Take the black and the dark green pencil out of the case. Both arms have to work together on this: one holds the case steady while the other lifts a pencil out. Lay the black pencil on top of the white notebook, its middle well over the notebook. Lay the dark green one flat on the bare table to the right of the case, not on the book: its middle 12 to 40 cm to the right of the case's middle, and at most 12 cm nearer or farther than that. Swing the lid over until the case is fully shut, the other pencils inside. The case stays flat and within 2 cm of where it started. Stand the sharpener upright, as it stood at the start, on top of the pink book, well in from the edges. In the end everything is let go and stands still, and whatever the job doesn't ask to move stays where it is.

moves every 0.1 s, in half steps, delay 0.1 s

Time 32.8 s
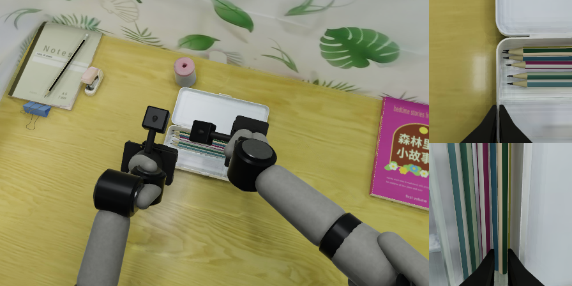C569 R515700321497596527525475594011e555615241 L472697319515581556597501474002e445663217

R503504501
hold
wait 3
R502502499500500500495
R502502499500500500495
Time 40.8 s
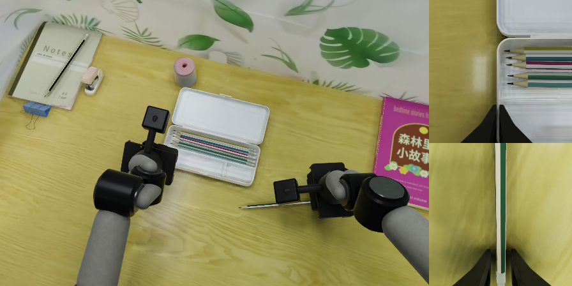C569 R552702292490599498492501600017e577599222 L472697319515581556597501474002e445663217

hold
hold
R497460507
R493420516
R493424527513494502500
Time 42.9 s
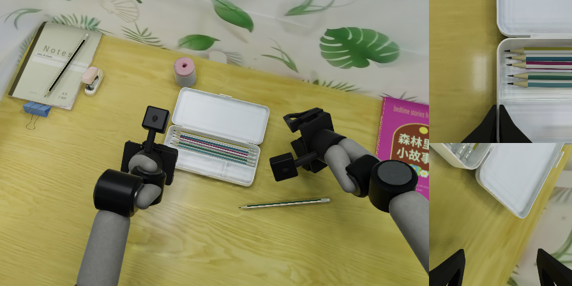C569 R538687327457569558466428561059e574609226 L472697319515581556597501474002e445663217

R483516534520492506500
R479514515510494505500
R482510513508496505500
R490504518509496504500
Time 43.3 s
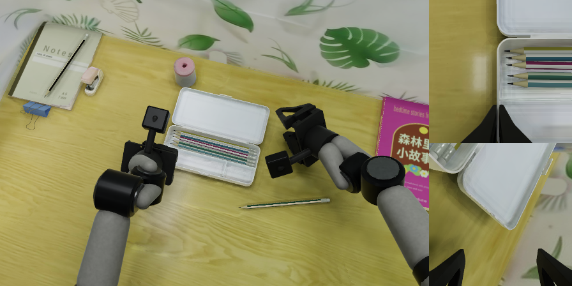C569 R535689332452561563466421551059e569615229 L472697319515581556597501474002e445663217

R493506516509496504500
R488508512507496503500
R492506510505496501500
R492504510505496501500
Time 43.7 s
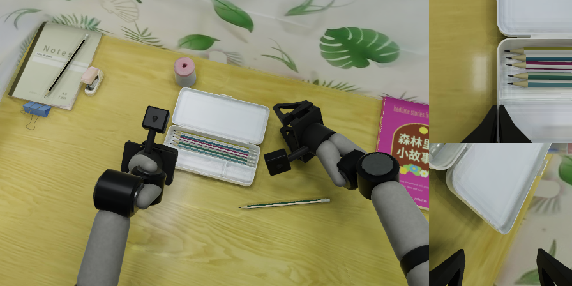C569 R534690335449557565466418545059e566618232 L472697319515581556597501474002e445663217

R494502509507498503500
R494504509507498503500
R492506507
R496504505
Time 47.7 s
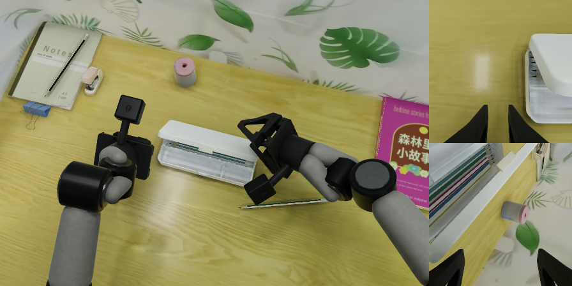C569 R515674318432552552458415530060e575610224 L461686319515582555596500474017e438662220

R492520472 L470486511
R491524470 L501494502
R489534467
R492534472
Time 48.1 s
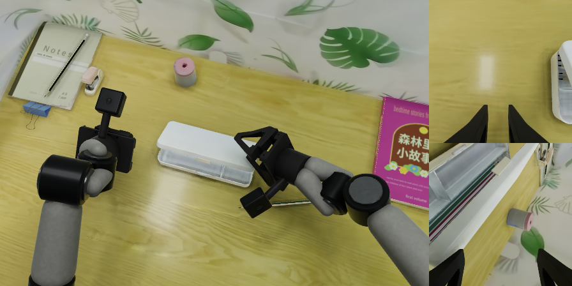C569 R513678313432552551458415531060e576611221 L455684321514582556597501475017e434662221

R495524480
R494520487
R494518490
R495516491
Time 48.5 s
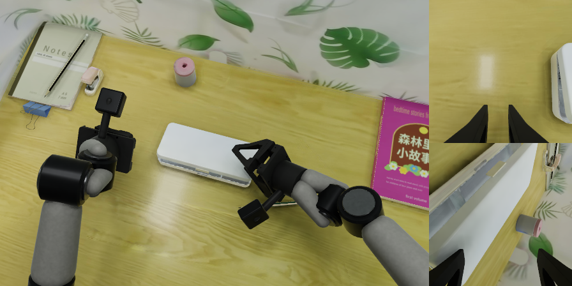C569 R513683310432552551458415531060e576613220 L455684321514582556597501475017e434662222

R495514491
R496512493
R498514497
R499514498e499518494 Le489498505
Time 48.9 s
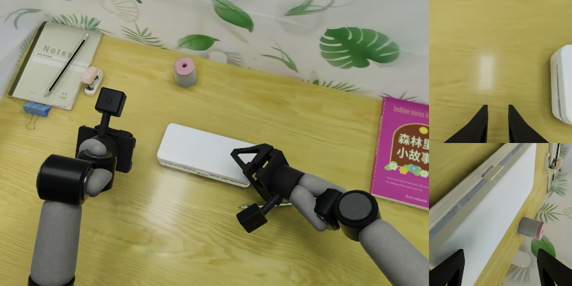C569 R512685309432552551458415531060e576615219 L455684321514582556597501474017e433661222

R499514498e498520492 Le486496504
R498510497 L488500503
R496510493 L492502502
R496508493
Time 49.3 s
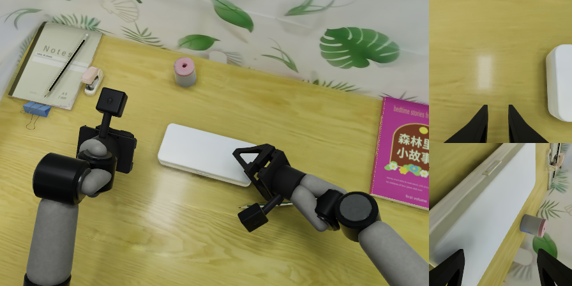C569 R513686309432551553459414530060e576617219 L455683321515582556596500474017e432661222

R496508493
R497508495
R497508495
R497508495
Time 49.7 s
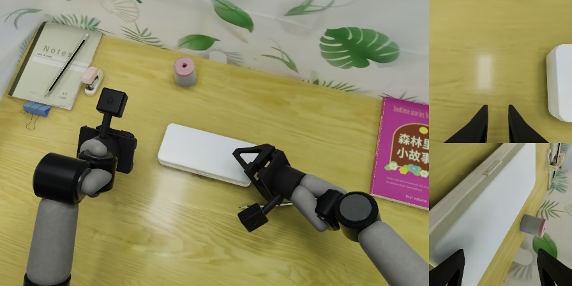C569 R513686309432551553459414530060e576617219 L455684321515582556596500474017e432661222

R497508495
R497508495
R497508495
R497508495
R512482493 L516492523506502499540
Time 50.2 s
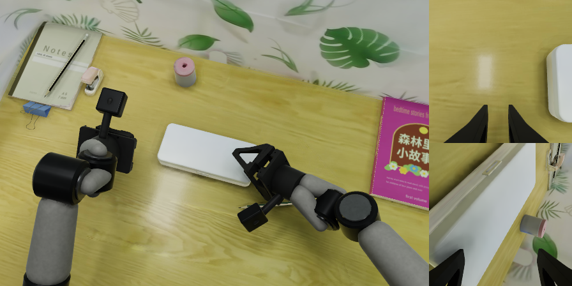C569 R513686309432551552459414530060e576616218 L455684321515582556596500474017e432661222

R525456492 L533484548514502496540
R533440496 L541478552516502495540
R535450512499508503525 L548480553516502492535
R525462515496516509525 L546486556517502494523
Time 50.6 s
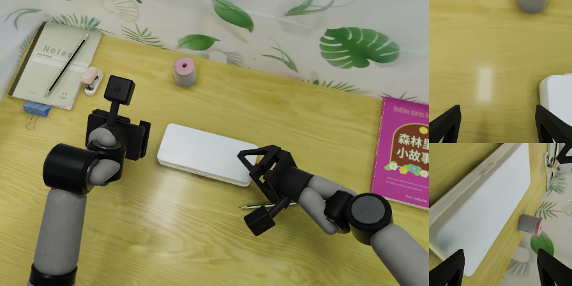C569 R516681307432552551459415532065e579612216 L460681329517576562596501473068e434660226

R519476512497516511515 L544488550516502495510
R517482509496518512500 L547492551517504494500
R514486508493522516500 L549494557519502493500
R511486507494520518500 L546500549516502495500
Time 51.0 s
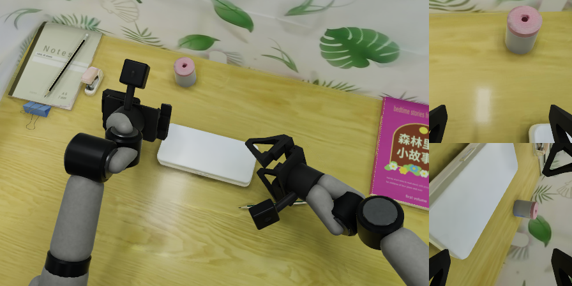C569 R519677309434549557470413540084e580610214 L468680340520567571596501472084e438659230

R512488509494520518500 L549502550516504495500
R515488510494524518500 L550504556517504494500
R512484509496522516500 L547506551515504493500
R514482512495524519500 L532500525509502495500
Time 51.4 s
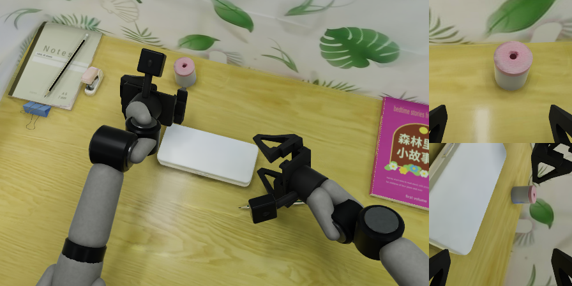C569 R521676310437545563486414548084e581611212 L475682351523558578596501471084e441657234

R521482515493528523500 L519494507e520500502
R521482515491532524500 L512496500e517502497
R520482514491532524500 L512496497
R520482514492532526500e505512481 L510498497
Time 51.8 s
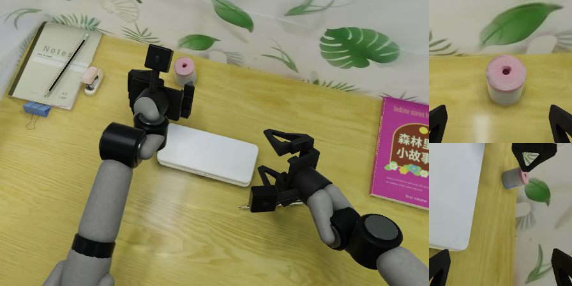C569 R523674312444542571509417555084e582611210 L478682354524556580596501471084e444656235

R522486513492532526500e505516481 L508498498
R522490510491532524500 L506496499
R521492511491532524500 L504498500
R523488514491532524500
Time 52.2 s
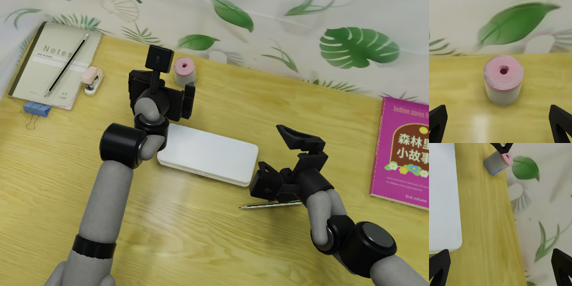C569 R527673313453539579535425557084e582614207 L478681353524555580596501470084e445657235

R524488516491532524500
R523488514491532524500e497524488
R523490514493532523500e496530486
R521498511491532524500
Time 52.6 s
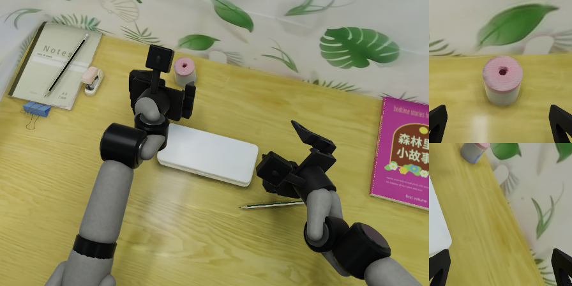C569 R531671316465538586558437552084e582616205 L478681354524555580595501470084e445657235

R521502511489532525500
R521494515491532524500
R523488519493532523500e486538492
R523496514491532524500e482548490
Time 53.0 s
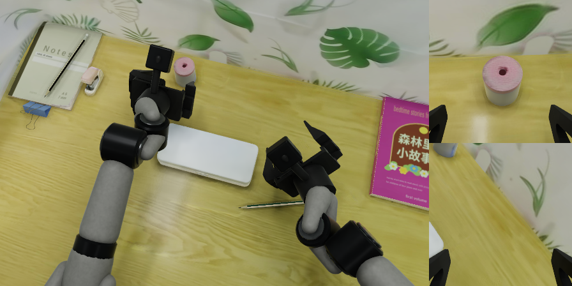C569 R535673318477540589577452542084e580621204 L478681354524555580595501470084e445657235

R520504509489532525500
R519510507487532524500
R524500516491532524500e470552497
R526496519493532523500e462562495
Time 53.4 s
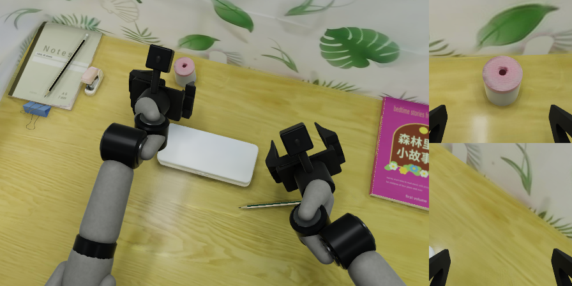C569 R540674320489545589591470527084e577629203 L478681354524555580595501470084e445657235

R518508510489532525500
R505508504491520517500
R510498508496518512500
R515498510496518512500e450552498
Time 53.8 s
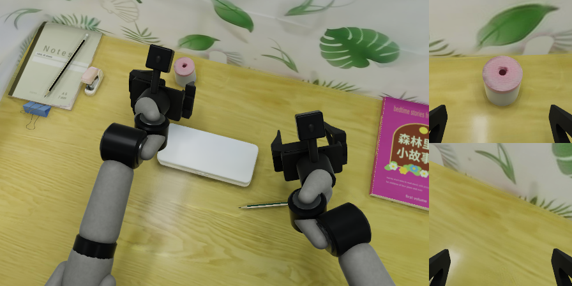C569 R543675323498550587598483512084e569640203 L478681354524555580595501470084e445657235

R511500507495520515500
R500502504497512511500
R503498505498510508500
R516496507496514509500e454534505
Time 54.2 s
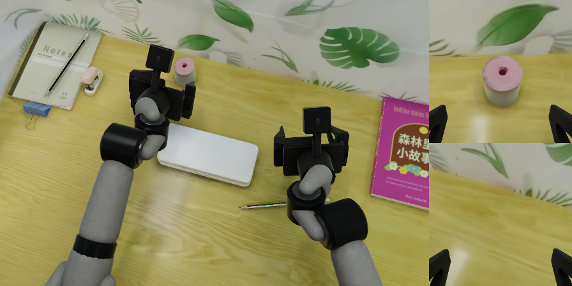C569 R544676324502552585600491503084e561648202 L478681354524555580595501470084e445657235

R513498506496516512500e444536508
R502500508497514514500
R501498506496510509500
R508494505499508503500e474512507
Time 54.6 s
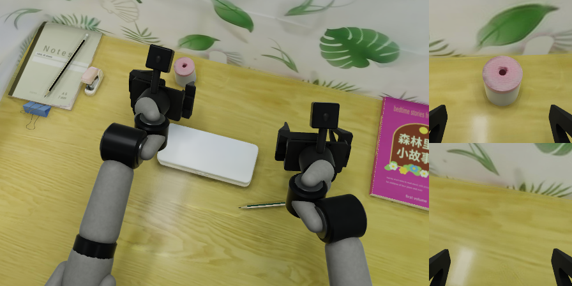C569 R546676325506555583600499494084e553653203 L478681354524555580595501470084e445657235

R510496501e483508503
hold
hold
R501494502
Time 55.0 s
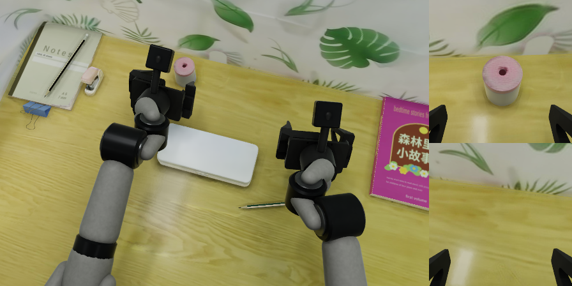C569 R547677325508556583600499491084e550655204 L478681354524555580595501470084e445657235

R502494503
R501496502
R501496502
R501496502
R501496502
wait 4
L508518516
L515538533
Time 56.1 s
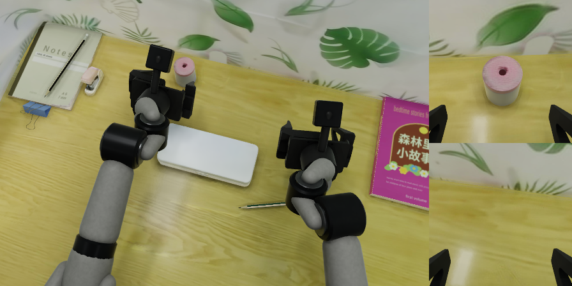C569 R547677325508556583600499491084e550655204 L479682354525555580595501470084e445656236

L519546540498502501500
L512530539
L510514532
L508510525
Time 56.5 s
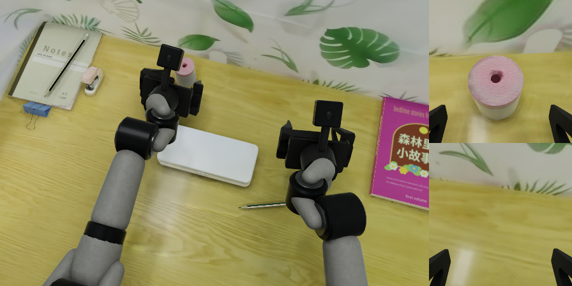C569 R547677325508556583600499491084e550655204 L482690360525557579595501469084e448653241

L506512522
L504514519
L503504512
L503502512
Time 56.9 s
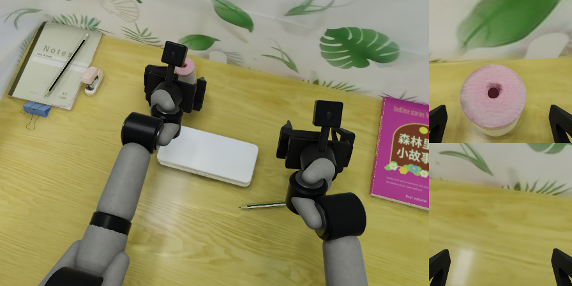C569 R547677325508556583600499491084e550655204 L483693363525556579595501469084e450650245

L501504513
L500506512
L502504511
L502504511
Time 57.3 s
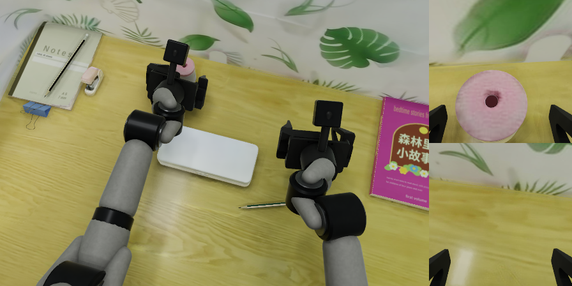C569 R547676325508556583600499491084e550655204 L484694365525556579595501469084e451649247

L500504512
L502502511
L500500507
L500496504
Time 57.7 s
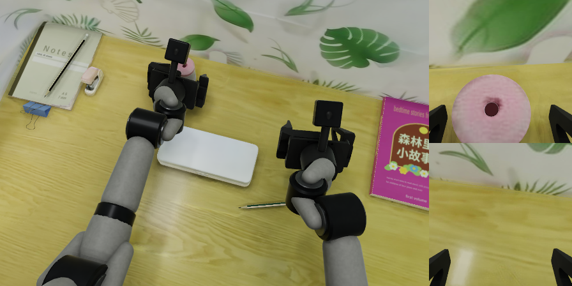C569 R547677325508556583600499491084e550655204 L485696367525556579595501469084e452647248

L497498502
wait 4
L498500501500500500495
L498500501500500500495
L498500501500500500490
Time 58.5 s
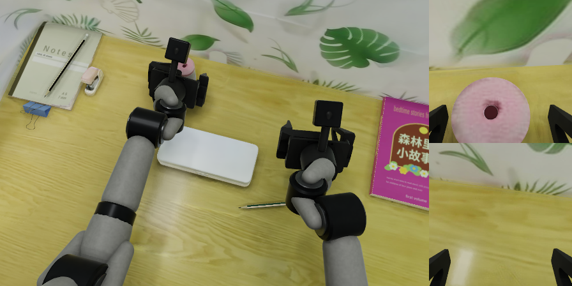C569 R547677325508556583600499491084e550655204 L485695367525556579595501469081e452647249

L498500501500500500490
L500500500500500500490
L500500500500500500490
L500500500500500500490
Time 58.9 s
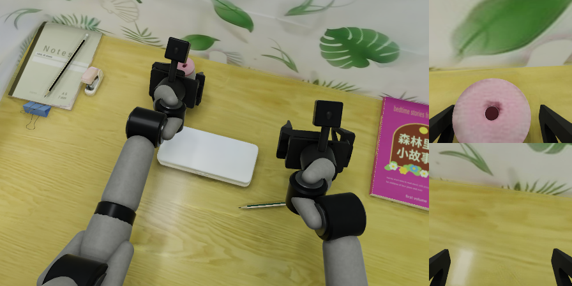C569 R547677325508556583600499491084e550655204 L485695367525556579595501469065e452647249

L500500500500500500490
L500500500500500500490
L500500500500500500490
L500500500500500500490
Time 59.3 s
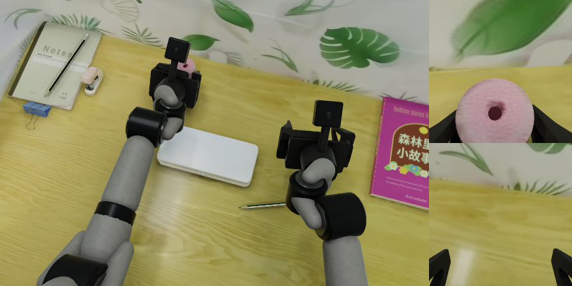C569 R547677325508556583600499491084e550655204 L485695367525556579595501469049e452647249

L500500500500500500490
L502500499500500500495
L500500500500500500495
L516484492500500500495
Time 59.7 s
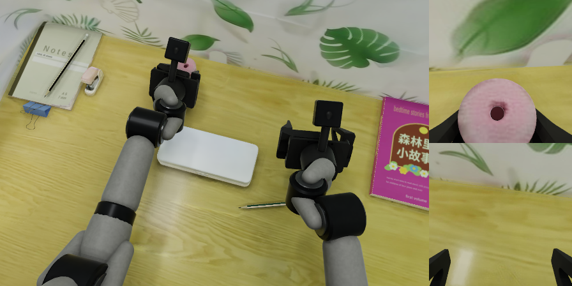C569 R547677325508556583600499491084e550655204 L485695367525556579595501469047e452647249

L533468485500500500505
L554470474500508500500
L567484469500516500500
L544502473500512500500
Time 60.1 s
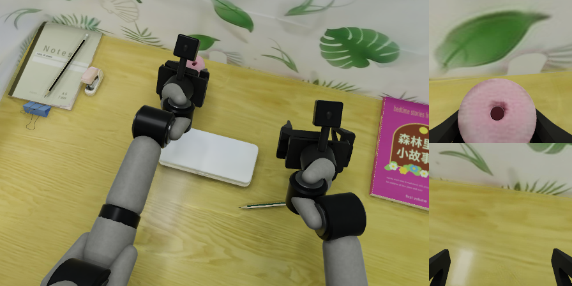C569 R547676325508556583600499491084e550655204 L491690365528555579594501466047e453648247

L535506477500510500500
L534504479500510500500
L540502478498512501500
L528500485500510500500
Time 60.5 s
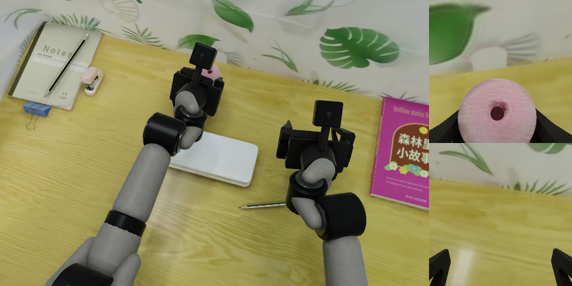C569 R547676325508556583600499491084e550655204 L499691360534555576591501459047e453649245

L517504490
L514510489
L518512487
L514508492
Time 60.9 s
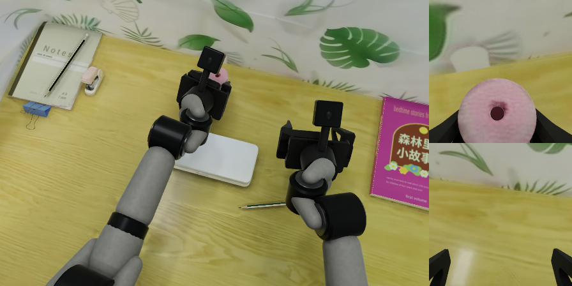C569 R547676325508556583600499491084e550655204 L503691358537555575590501456047e454649245

L510508494
L510508497
L510510494
L510510494
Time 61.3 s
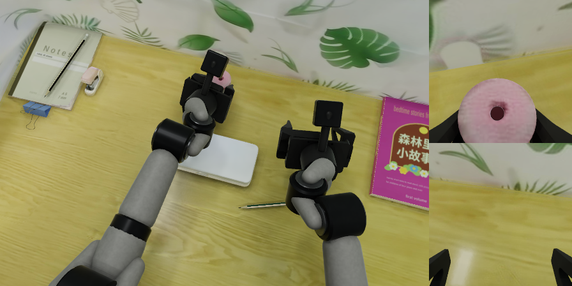C569 R547676325508556583600499491084e550655204 L504693358537555575590500455047e454649244

L510508494
L510508494
L507504496
L505502497
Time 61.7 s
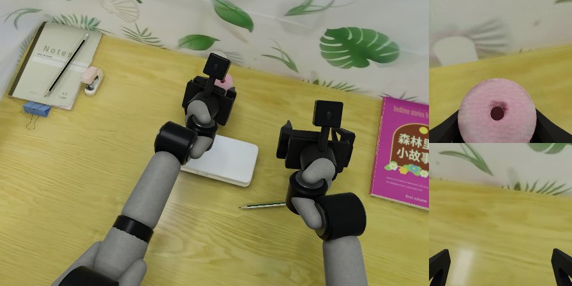C569 R547676325508556583600499491084e550655204 L505695357537555575590500455047e455649244

L503502498
L503502498
L503500498
L503500498
hold
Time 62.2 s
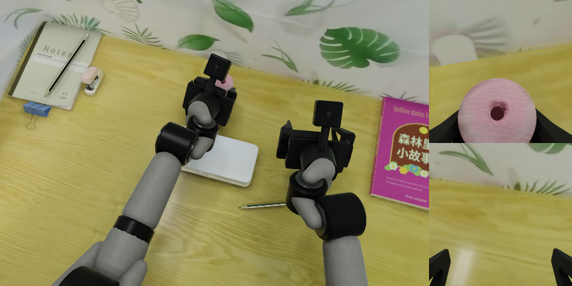C569 R547676325508556583600499491084e550655204 L506695357537555575590501456047e455649244

hold
hold
hold
L500500500500500500533
L503498501500500500533
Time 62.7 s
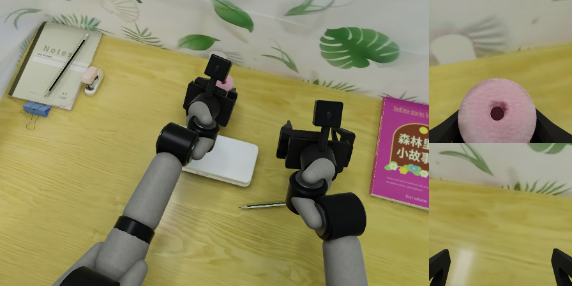C569 R547676325508556583600499491084e550655204 L506695357537555575590501456052e455650244

L503498501500500500523
L500500500500500500505
hold
hold
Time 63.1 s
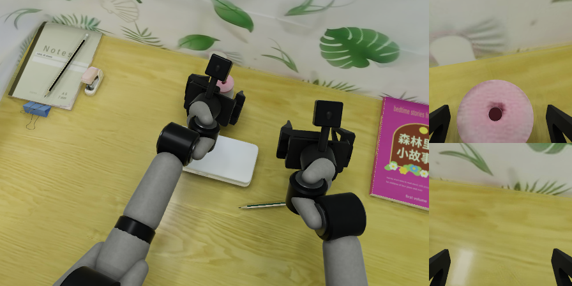C569 R547676325508556583600499491084e550655204 L506695357537555575590501456079e455650243

hold
L488482479
L477464458
L469460449
R472504512500494500500e461516509 L450476456497496502500
R443508523500490500500e449518519 L438480463497496502500
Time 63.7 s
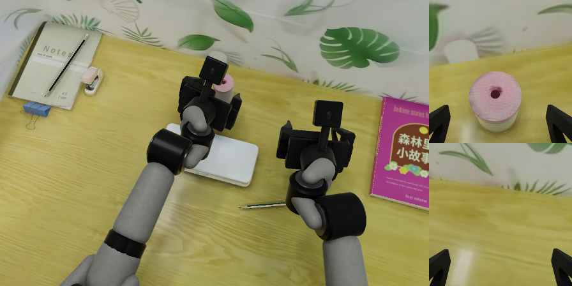C569 R547676325508556583600498491084e550655205 L503687350537554575590501456079e451655237

R427510526500488504500 L437478470498496501500
R425518522498488504500 L435482481498494501500
R437514527498488501500e460506527 L426490489497490499500
R434506530500488500500e453506526 L420492495497490499500
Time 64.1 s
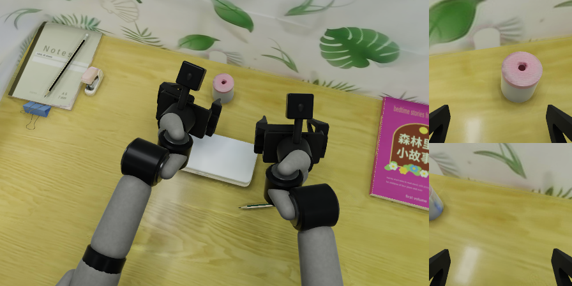C569 R535678330502556583600499498084e542657209 L491682345533555577591502459079e444658231

R426508528499488503500 L426492493499492498500
R426516524498488501500 L429490491500494500500
R438510526500490500500 L434490491498494501500
R458502519501492502500e462504514 L458496493
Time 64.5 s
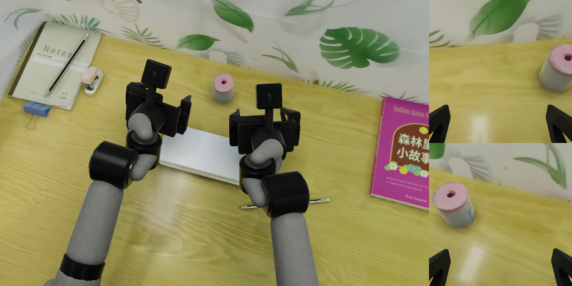C569 R522680335496556583600499506084e536657214 L476679345528555579594502466079e439660228

R467502515501494502500e459506509 L467494496499498498500
R464512510499494503500 L469494495
R463514508498494501500 L462494495499496498500
R466514506498494501500 L471496494
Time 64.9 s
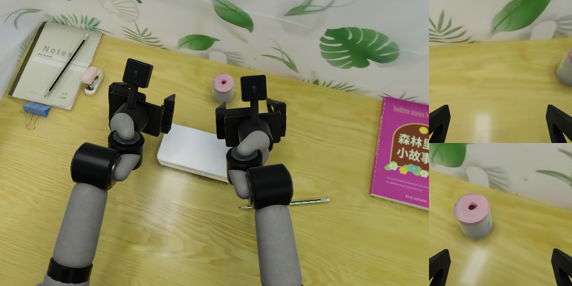C569 R515680338493555583600499510084e530657216 L469678344526555580595502468079e437660226

R476502510e476500507 L478498495
R480500510500496500500e475502506 L482498497
R479504504 L486498497498500501500
R483514499 L488498496
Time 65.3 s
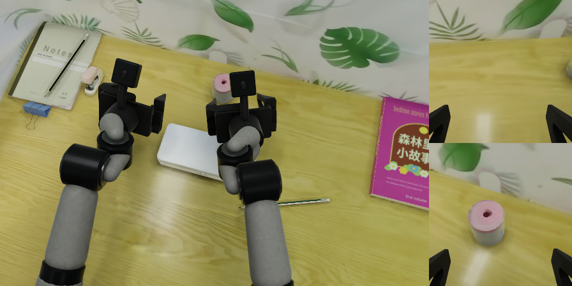C569 R511678340491554583599499512084e527657218 L465678344525555580595502469079e435660225

R485518498497496499500 L486496497499498498500
R483514499 L485496498
R482510501 L488498496
R487508501e483502499 L493498497
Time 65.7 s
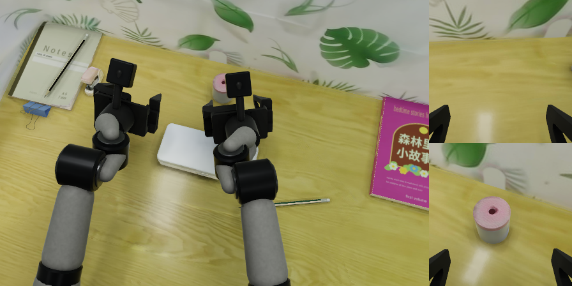C569 R510681340490556582599499513084e526657218 L463677344524555580596502470079e435660225

R489504502e483502499 L495500499
R492506498
R495510496
R495510496
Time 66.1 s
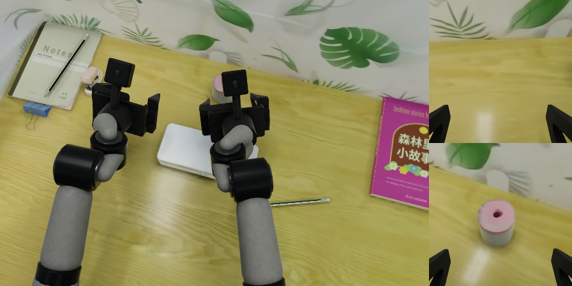C569 R508680341490555583599498513084e524657219 L462677344524555580596501470079e434660225

R495508496
R496504498
hold
hold
